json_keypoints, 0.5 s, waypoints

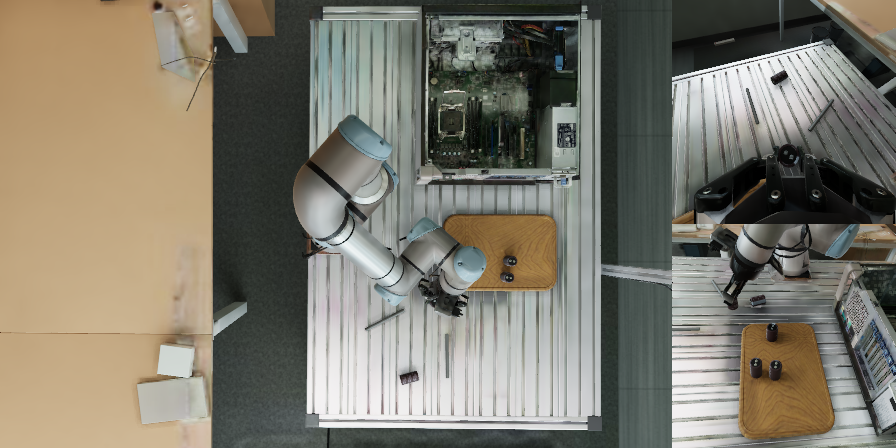R 279 -204 86, -16 -38 -91, -93 38 0, 32. Camera 52 -37 2010, -2 2 -100, 100 1 -2
{"arm": {"points": [297.8, -158.6, 195.1, 303.5, -214.2, 85.7, 254.9, -194.5, 85.8]}}

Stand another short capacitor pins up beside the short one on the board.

{"arm": {"points": [351.0, -35.2, 239.7, 367.1, -83.7, 130.7, 347.2, -86.1, 130.7]}}
